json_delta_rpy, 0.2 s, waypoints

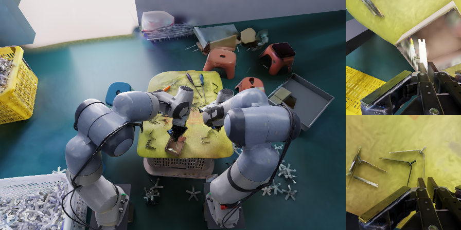R 396 -328 54, -9 -7 -99, 56 -83 1, 11. L 303 -51 111, -37 16 -92, 44 -84 -32, 10. Camera -190 -26 1188, 52 -1 -85, -2 -100 0

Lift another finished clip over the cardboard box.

{"right": {"position": {"x": 2.3, "y": -0.7, "z": -2.3}, "rotation": {"roll": -0.2, "pitch": 0.2, "yaw": 0.0}}, "left": {"rotation": {"roll": 0.1, "pitch": -0.1, "yaw": -0.1}, "grip": 0.00}}
